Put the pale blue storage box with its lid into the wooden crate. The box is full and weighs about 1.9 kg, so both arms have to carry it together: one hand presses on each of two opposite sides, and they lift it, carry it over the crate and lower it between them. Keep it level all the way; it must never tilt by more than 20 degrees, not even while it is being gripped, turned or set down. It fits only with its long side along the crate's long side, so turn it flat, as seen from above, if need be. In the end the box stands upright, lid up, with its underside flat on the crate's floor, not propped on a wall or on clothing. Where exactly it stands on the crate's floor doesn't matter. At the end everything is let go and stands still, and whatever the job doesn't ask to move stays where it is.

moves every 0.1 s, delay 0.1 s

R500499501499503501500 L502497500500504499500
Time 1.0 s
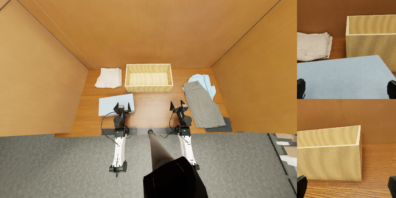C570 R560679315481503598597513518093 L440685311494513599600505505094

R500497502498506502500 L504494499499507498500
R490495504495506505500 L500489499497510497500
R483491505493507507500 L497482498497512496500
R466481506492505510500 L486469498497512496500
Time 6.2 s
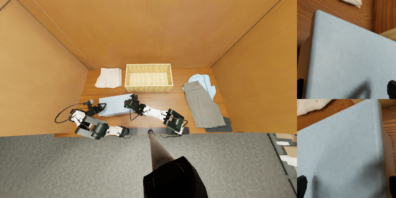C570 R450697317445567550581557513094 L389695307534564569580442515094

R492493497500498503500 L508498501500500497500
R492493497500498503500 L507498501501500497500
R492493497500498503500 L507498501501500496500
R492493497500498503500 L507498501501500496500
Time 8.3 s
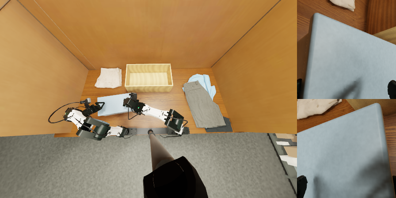C570 R450690318449569552584553512094 L390683307534565568580442515095

R463340457503479533500 L527400525522502492500
R471338461504479532500 L537399529522503490500
R479336465504478533500 L546397534522503488500
R489339475505478533500 L561397541521506485500
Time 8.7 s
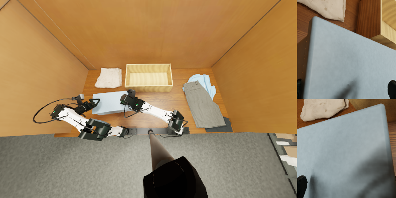C570 R450676319451571550585551511094 L390664309533564569581443514095

R496342480506477533500 L574397545521507482500
R505350485507476532500 L588403549520510480500
R509358487508475532500 L600407549519513478500
R513369491509474532500 L610416550517517478500
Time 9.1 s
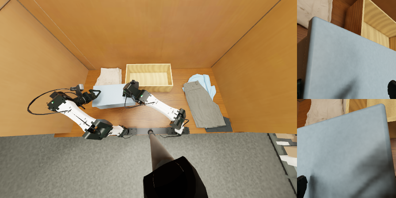C570 R459661331452572550586551509094 L400648321534564569581443512095

R513377491509473531500 L617424548516520477500
R514385493511472531500 L624430548515522478500
R512390492512470530500 L628432546515524479500
R508393491513469530500 L630430544516526479500
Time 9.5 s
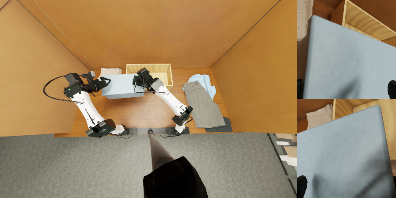C570 R479652351452570553585553505094 L419643342536564567582443510095

R504394492515469529500 L632429543516529478500
R497402492515469527500 L631433544516531478500
R489416491513467523500 L630437541515532479500
R478438487509465520500 L626444534514532480500
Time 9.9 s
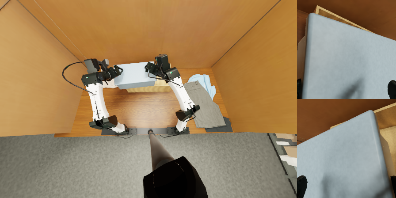C570 R503638371452561563581558505094 L442637361540562567582443505095

R469453485506464519500 L623447528514532481500
R458466480505463520500 L617459520512532481500
R451474478505463520500 L614469514512532481500
R442480471505464520500 L607475505513532481500
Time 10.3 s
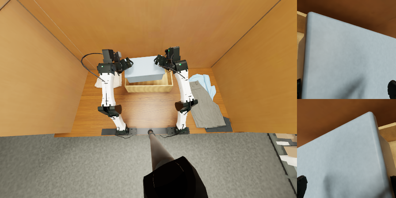C570 R520641387455561565582557503094 L458642379543564564581441504095

R436484467506464520500 L603476499515532481500
R427492458505463520500 L595483490516532482500
R423495447503465519500 L592492481513533482500
R421486442505466520500 L590494472512533482500
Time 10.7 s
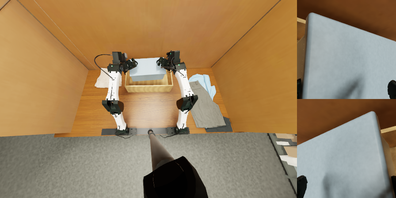C570 R525660397454562564582558503094 L463658390543563564581441504095

R419470441509466521500 L589479470516533482500
R419454443512466522500 L589463472520533481500
R418444445513466523500 L589454473521533481500
R418438447514466523500 L588447475521533481500
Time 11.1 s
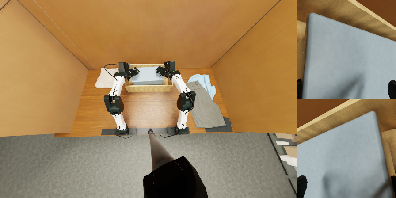C570 R525686397455566560582557500094 L464684390543567560581441508095

R417436449513466523500 L588445477520533481500
R418432448510467522500 L588440477518532481500
R419438447506467521500 L588440477515532481500
R431452452502472518500 L578453480511528484500
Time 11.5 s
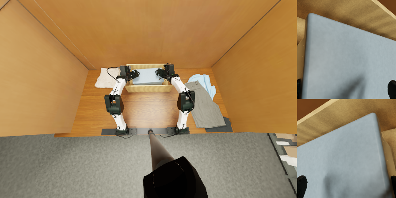C570 R525690397454563563582558503094 L464690390543565562581441506095

R442466457499476515500 L568466484507523486500
R466484465496484510500 L548484490504515491500
R490503472493492505500 L528502495500508497500
R507504477493496503500 L513503498501505499500
